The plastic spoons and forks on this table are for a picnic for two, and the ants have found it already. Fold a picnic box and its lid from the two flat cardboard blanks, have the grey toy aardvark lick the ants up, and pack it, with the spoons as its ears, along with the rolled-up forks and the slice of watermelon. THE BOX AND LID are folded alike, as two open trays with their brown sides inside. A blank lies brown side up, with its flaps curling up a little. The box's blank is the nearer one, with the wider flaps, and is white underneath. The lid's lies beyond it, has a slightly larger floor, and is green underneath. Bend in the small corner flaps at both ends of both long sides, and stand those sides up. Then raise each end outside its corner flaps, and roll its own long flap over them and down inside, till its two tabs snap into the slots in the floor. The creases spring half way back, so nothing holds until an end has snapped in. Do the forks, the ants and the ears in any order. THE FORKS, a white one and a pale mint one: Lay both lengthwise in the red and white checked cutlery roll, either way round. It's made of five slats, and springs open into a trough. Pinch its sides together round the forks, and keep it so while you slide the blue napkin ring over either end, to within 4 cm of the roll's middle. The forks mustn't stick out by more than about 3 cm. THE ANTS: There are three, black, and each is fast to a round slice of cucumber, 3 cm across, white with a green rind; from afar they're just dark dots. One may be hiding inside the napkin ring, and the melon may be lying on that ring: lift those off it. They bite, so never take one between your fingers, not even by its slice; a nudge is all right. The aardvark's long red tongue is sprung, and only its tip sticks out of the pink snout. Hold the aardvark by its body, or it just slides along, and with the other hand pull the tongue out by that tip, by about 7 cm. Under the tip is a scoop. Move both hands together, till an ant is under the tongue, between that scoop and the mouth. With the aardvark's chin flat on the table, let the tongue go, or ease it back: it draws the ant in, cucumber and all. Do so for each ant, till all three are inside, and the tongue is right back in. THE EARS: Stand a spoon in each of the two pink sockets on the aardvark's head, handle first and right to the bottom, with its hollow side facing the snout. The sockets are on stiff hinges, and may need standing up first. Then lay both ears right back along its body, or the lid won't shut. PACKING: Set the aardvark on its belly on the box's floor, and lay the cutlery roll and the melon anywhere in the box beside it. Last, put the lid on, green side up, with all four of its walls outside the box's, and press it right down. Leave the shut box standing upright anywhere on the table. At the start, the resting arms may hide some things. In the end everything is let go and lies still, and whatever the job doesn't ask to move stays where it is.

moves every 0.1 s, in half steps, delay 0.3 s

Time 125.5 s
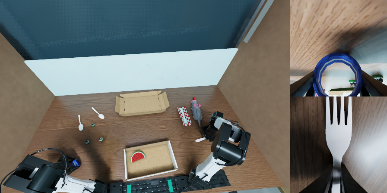C551 R605722326509600501526499404009 L386717286545582536435502576052

R486540466487498509492 L524522496495504491490
R485540463487498509492 L524522496495504491490
R487538467487498509492 L517492497496504494490
R486534469489498508492 L507464499497502496490
R487532471489498508492 L496440503500502504490
R488530474490498506492 L477444506503502513490
R490510479493498505492 L477464506503502513490
R493496483493498505492 L487486503499502506490
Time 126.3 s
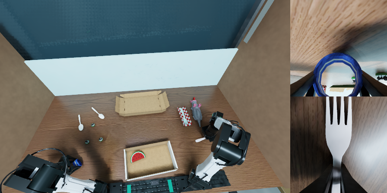C551 R605722326509600501526499404009 L389713286549580536435506576052

R497484487496498503492 L495496502
R503476499 L493496501
R506476505 L493496501
R506478505 L493496501
R504482502 L493496501
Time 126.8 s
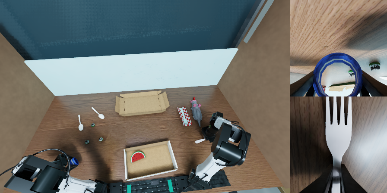C551 R604721324507600498527496404009 L387709286545582537435502576052

R503482499 L493496501
R502482501 L494498499
R502482501
R502482501
R502488501
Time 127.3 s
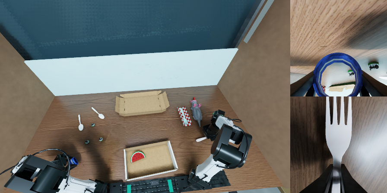C551 R605716325508600499526497404009 L386709287544582537435501576052

R502492501
hold
hold
hold
R496458507502494501492
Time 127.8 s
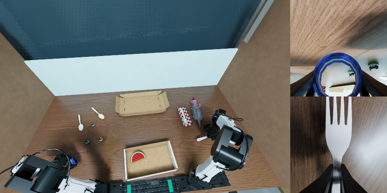C551 R605713325508600499526497404009 L386709286544582536435501576052

R494418513502490501492
R489408530505474498492
R486422542508460497492
R472466547501450503492
R464496549495446506492
R458512557492444507492
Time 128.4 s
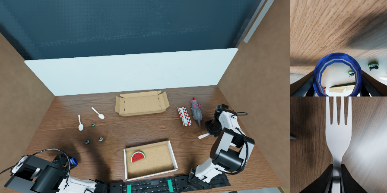C551 R603699328509600501535498406009 L386709286544582536435501576052

R455526560491442509492
R453526559492442507492
R453524559494444508492
R452524561494444508492
R452526561494444508492
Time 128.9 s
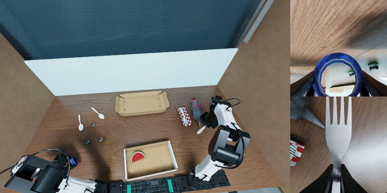C551 R597696339508600503565496424009 L386709286544582536435501576052

R450528560494442508492
R450528560494442508492
R450528560494442508492
R450528560492442507492
R448530559492442507492
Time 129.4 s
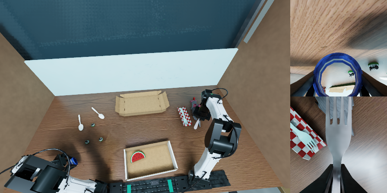C551 R590696350507600505585496448009 L386709286544582536435501576052

R447532561494442508492
R449540557494442508492
R450550556492442507492
R461572534489452508492
R470586516489462508492
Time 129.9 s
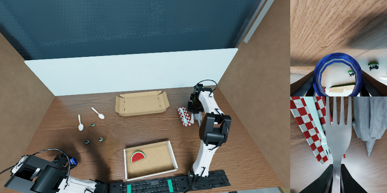C551 R581696364505600506598496481009 L386709286544582536435501576052

R479588503489470508492
R479586492487476509492
R478580485484482510492
R481570484485488508492
R481558484487492509492
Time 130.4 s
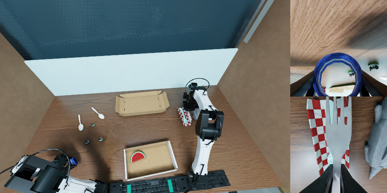C551 R577702371503600508600496506009 L386709286544582536435501576052

R483530494494494508492
R486506502499496506492
R486508502499496506492
R486508502499496506492
R486508502499496506492
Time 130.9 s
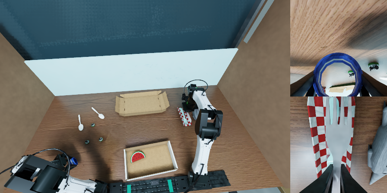C551 R577705371503600507599497511009 L386709286544582536435502576052

R486508502499496506492
R486508502499496506492
R488508501
R493508501
R497508501
R497508501
R497508501
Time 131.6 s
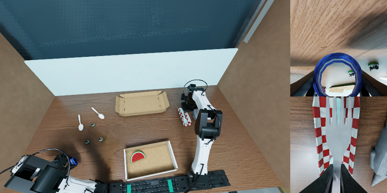C551 R575705371501600507599498512009 L386709286544582536435502576052

R500510500
R500508500
R500508500
R500508500
R500508500
R500510500
R500510500
R500510500
R500510500
R500510500
R500510500
R500508500
R500508500
R500508500
R500508500
R499538493493500501492
R498566486490500502492
R498592477486500502492
R496580467484500501492
R497576470486500502492
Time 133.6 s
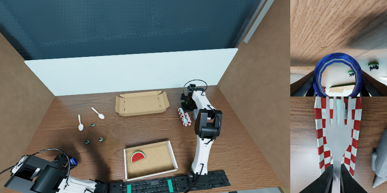C551 R575707373500600508599499513009 L386709286544582536435502576052

R498570477491500500492
R497562479493500501492
R498556472488500501492
R498544472489500499515
R498544472489500499515
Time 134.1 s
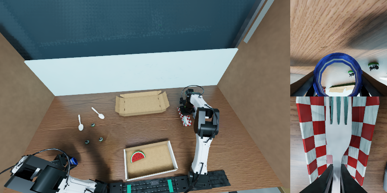C551 R575718372499600505599500513009 L386709286544582536435502576052

R499544470488500501512
R498532472488500501500
R500524478491500500500
R500524478491500500500
R500524478491500500500
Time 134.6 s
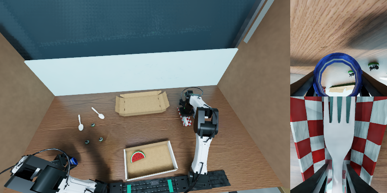C551 R574721371499600505599500513023 L386709286544582536435502576052

R500524478491500500500
R500476482496500500500
R502426487498500499500
R500424482514498494500
R502426496540496486500
R501432485552494481540
R502444470546494478540
R505454467545494477540
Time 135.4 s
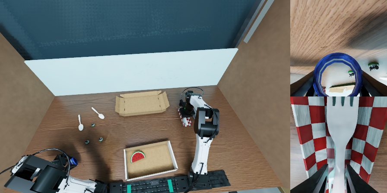C551 R574718368500600508599499514023 L386709286544582536435502576052

R506462465543496477522
R507462463540496477511
R508462466535498479500
R510464471529500483500
R511468483518500487500
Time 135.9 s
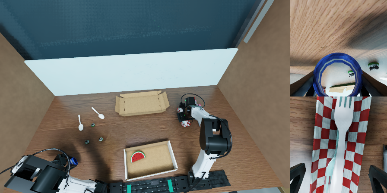C551 R572713363508592538598485516083 L386709286544582536435502576052

R511472492512502490500
R508472502509502491500
R508460511512502493500
R508448520514502494500
R508448520513504495500
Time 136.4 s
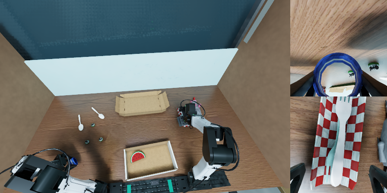C551 R573712359513587548596477516083 L386709286544582536435502576052

R508448520513504495500
R508448520515504496500
R509448522516504495500
R508448520515504496500
R508450520515504496500
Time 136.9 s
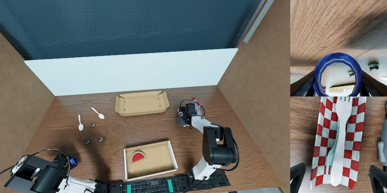C551 R573712359513587548596476516083 L386709286544582536435502576052

R508450520515504496500
R508450520515504496500
R508450520515504496500
R508450520515504496500
R508456520513504495500
R506472514508502497500
R504490506
R501496503
R501496503
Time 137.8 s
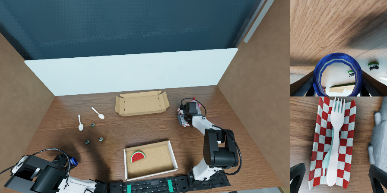C551 R573707361515584553596474514083 L386709286544582536435502576052

R501496503
R501496503
R501496503
hold
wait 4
R503528504496506512500
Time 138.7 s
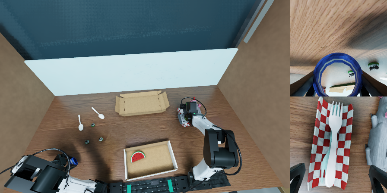C551 R574706361515583553595473514083 L386709286544582536435502576052

R505558509491510522500
R503574513491512531500
R497584510490512538500
R490588497488508532500
R487596487487506527500
R489592481486504520500
R494588472487502513500
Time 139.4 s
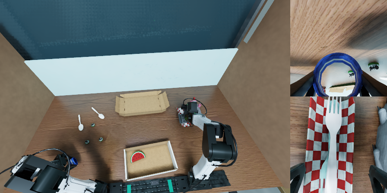C551 R575714364508585552599486508083 L386709286544582536435502576052

R495570469488502510460
R495558466487500509460
R496554462485502508460
R498554463485500508460
R498554463483500507465
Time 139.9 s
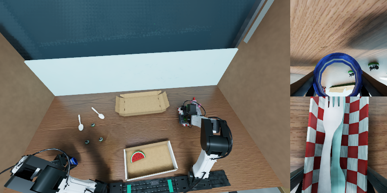C551 R574721366504585552599491506045 L386709286544582536435502576052

R498554463483500507465
R497554465484500505465
R497552465484500505490
R497552465484500505490
R497552465484500505490
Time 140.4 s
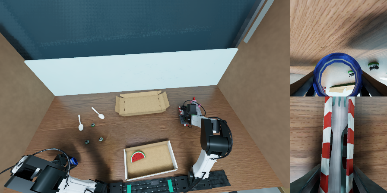C551 R574721366504585552599492506036 L386709286544582536435502576052

R497552465484500505490
R497546470486500506490
R496538476488500505490
R496504485493500505490
R496470494498500504490
R495450497
R496434500
R496440512505498503490
R498446521513498502490
R498452526515498501490
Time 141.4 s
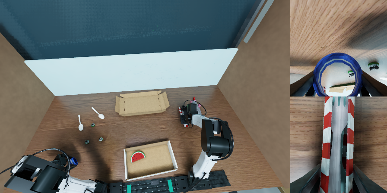C551 R573719364503588548600493507036 L386709286544582536435502576052

R499454524515498501490
R499454524515498501490
R499454524515498501490
R499454524515498501490
R499454524513498500490
R498460521513500500490
R499474515509500500490
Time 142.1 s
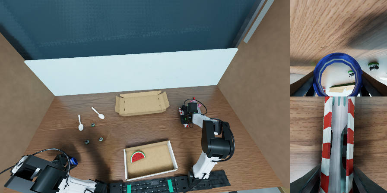C551 R573717363502589546600494507036 L386709286544582536435502576052

R500488509
R501490507
R498490508
R498490508
R498490508
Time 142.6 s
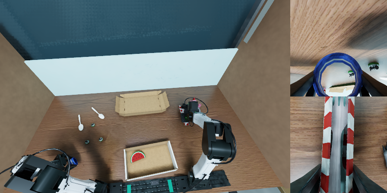C551 R573714365502587550600493507036 L386709286544582536435502576052

R501490507
R501490507
R501490507
R498490508
R498490508
R499490506
R501490507
R501490507
R498490508
R498490508
R484466501 L505504498501498498490
R470440497504498502490 L512506495
R459416493 L517510493500498496490
R467428504507498499490 L517510493498498495490
R459456489503490499490 L514508494
R448486465496482498490 L512506495
R448496461494480499490 L512506495
R437504456496470500490 L512506495
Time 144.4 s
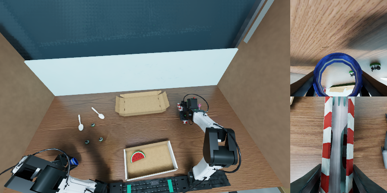C551 R567703363500586551599495509036 L386709286545582536435502576052

R428516447493460501490 L512506495
R441522453491466500490 L506504496
R436518453491462500490
R429518449494458499490
R440520455494464499490
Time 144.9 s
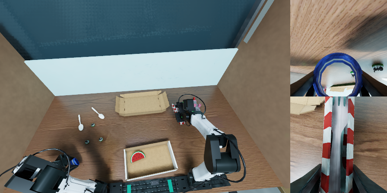C551 R555699358490586551596495527036 L388710286546582535435504576052

R447518458494466499490 L508474511502504501490
R452520458493468501490 L518448522503510504490
R445520453491466500490 L522424531504514506490
R453520459493472501490 L508430533505512512490
R453520459494470499490 L519448538505516509490
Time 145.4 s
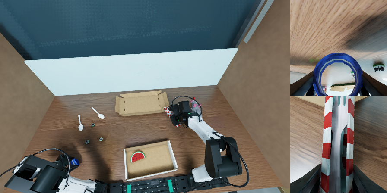C551 R546699354481586548590495543036 L389709286548581534436505577052

R451520455494468499490 L542462541501520503490
R443518452494464499490 L563466544500526500490
R458518459494472499490 L544472533502518501490
R453518464493470501490 L547482536502518501490
R448520465491468500490 L555492543502520501490
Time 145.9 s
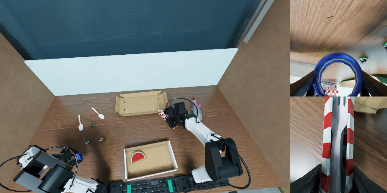C551 R537699349473586544581496558036 L397700292551581527447505585052

R439520465491464500490 L565494550502524501490
R436518466494462499490 L563494558502524501490
R434516467494462499490 L561496561502526501490
R434514467494462499490 L557496564503524499490
R435512468495462502490 L557498566501524498490
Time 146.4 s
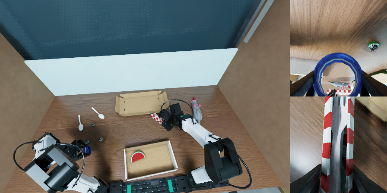C551 R527699344465586537569497572036 L408699301555582518464504593052

R437514469495462502490 L556498568503524499490
R436514466494462499490 L559496570502524501490
R435514465494460499490 L560494568502524501490
R435514465494460499490 L562494569503524499490
R436514466494462499490 L562496569503524499490
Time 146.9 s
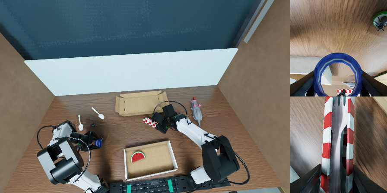C551 R516699338457586527551498586036 L423700311557582505485505599052

R434514463494466499490 L564496570504526500490
R430514461496470500490 L564496570504526500490
R429516458494474499490 L565498568503526499490
R452516470494482499490 L568498565501522498490
R474516485494490499490 L573498561501520498490
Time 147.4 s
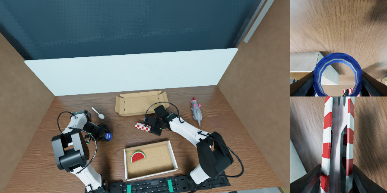C551 R502699332452586516530499596036 L438700324557582492508504600052

R490516493494494499490 L573498556501516498490
R491516496494496499490 L549496540499510497490
R492516494495496497490 L547496521
R492514494496496498490 L548496511
R492514494496496498490 L550496507
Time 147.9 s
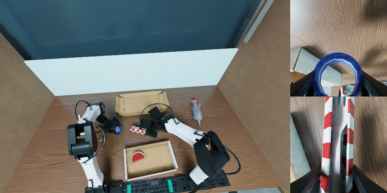C551 R497699329451586512524500597036 L450702334555582485523503597052

R492516494495496497490 L549494504
R492516494495496497490 L541494498498496499490
R492514494496496498490 L533492496
R492516494495496497490 L529490496
R492516494495496497490 L521486497
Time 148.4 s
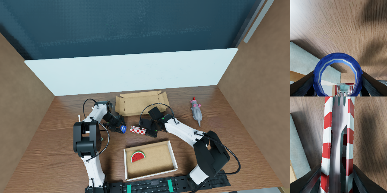C551 R497699329451586512524500597036 L459703335554582483524504597052

R492516494495496497490 L516482499
R492516494495496497490 L512482499
R496506496497496501490 L509476509507498499490
R501496498501498503490 L507472517510498498490
R503492499 L507472517510498498490
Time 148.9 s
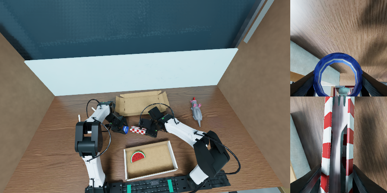C551 R497699329451586512524500597036 L462703335554582482523506597052

R503492499 L507474517510500498490
R503492499 L507474517510500498490
R503492499 L507474517510500498490
R503492499 L507474517510500498490
R503494499 L507474517510500498490
R503496499 L507474517510500498490
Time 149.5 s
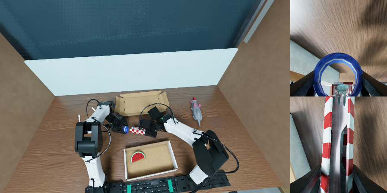C551 R496700329451586511523501597036 L462703335554582482522506597052

R504498497 L507474517510500498490
R504500497 L506474519510500498490
R504500497 L505476516510500498490
R503500499 L506482510507500499490
R504500497 L506488505
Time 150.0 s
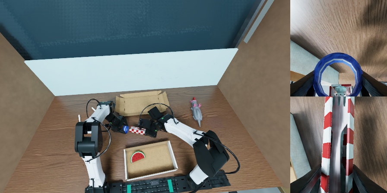C551 R496699329450586511522500598036 L462703336554582483522505597052

R504500497 L504490504
R504500497 L504490504
R504500497 L504490504
R504500497 L503490504
R504502497 L503490504
R504504497 L504490504
R504506497 L504490504
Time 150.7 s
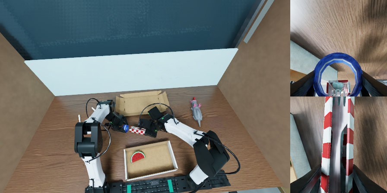C551 R496698329450586512522500598036 L462701336555582485522503597052

R504506497 L503490504
R504506497 L503490504
R504506497 L504490504
R504506497 L504490504
R504506497 L504490504
R503504499 L503490504
L503490504
L503492504
L503492504
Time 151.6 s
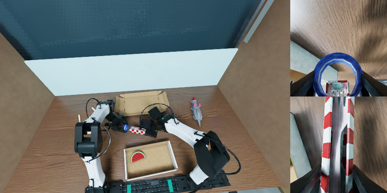C551 R496699328450586511522500598036 L462701336555582485522503597052

L503492504
L503492504
L507490504502500496490
L514486503502500492490
L517482502501500489490
L521480499500500487490
L516484499500500491490
L512488499501500494490
L507490499
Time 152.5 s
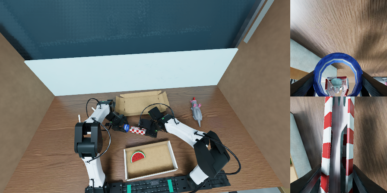C551 R497699329450586511522500597036 L464700337557581485522502598052

L504492497
L503492499
L503494499
L503494499
L501494498
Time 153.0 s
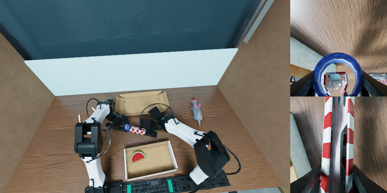C551 R497699329450586511522500597036 L465699337560579486522501598052

L501494498
L503496499
L503494499
L503494499
L501494498
L501496498
L503496499
L503494499
L503494499
L503496499
L503494499
L501496498
L503496499
L503494499
L501494498
L501494498
L503496499
L501494494497500501490
L500494491496500500490
L500494491
L500496496
L500496496
L502496496
L502496496
L500496496
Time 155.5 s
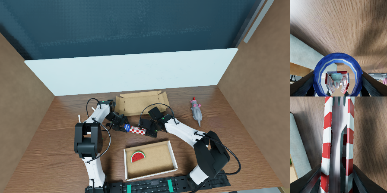C551 R497699329450586512522500597036 L465699336560579485522502598052

L500496496
L501496498
L502496496
L499496497
L499496497
L501496498
L501496498
L499496497
L502496496
L501496498
L499496497
L502496496
L502496496
L499496497
L500496496
L502496496
L502496496
L499496497
L500496496
L503496495
L506496492497502501490
L512496493497504501490
L516496490497506501490
L518496491500506500490
L513496495
L513496495500506500490
L515496496
L518496495500506500490
L513496495
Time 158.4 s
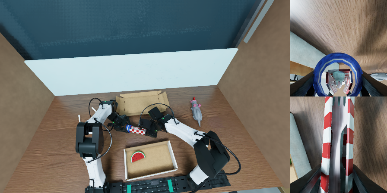C551 R497699329450586512522500597036 L468699335559579482525503597052

L515496496503506499490
L515496496
L518496495503506499490
L515496496
L516496495
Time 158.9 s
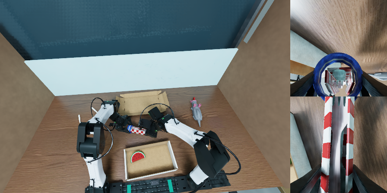C551 R496699328450586511522500598036 L471699334559579480528503596052

L518498495502500501490
L521498495
L520500492498496504490
L514502489496496503490
L513504487496496503490
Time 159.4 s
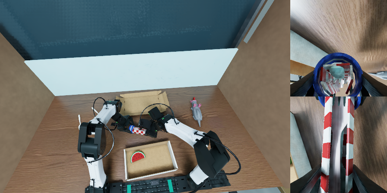C551 R497699329450586511522500598036 L475698334558579481530501595052

L513504487496496503490
L516506486496496503490
L517506484496496503490
L512506484496496503490
L512506486496496503490
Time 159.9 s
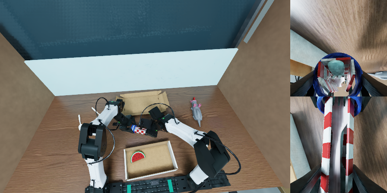C551 R497699329450586512523500597036 L477698334557580482529501596052

L514506485496496504490
L516506486496496504490
L516508486497494505490
L509508487498494504490
L510506485496494503490
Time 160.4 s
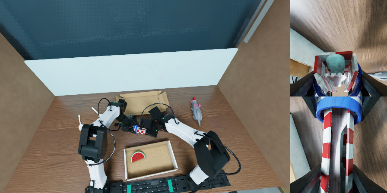C551 R497699329450586512523499597036 L481698333556581484527501596052

L510508485496496504490
L513508487497496505490
L515510487497496505490
L509508487497496505490
L504508488496496504490
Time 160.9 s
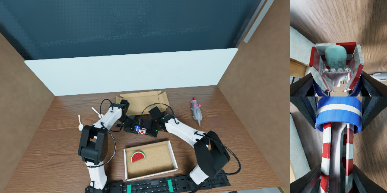C551 R497699329450586512523499597036 L484698333556582486524500597052

L498508490
L495508491
L495508491
L495508491
L495508491
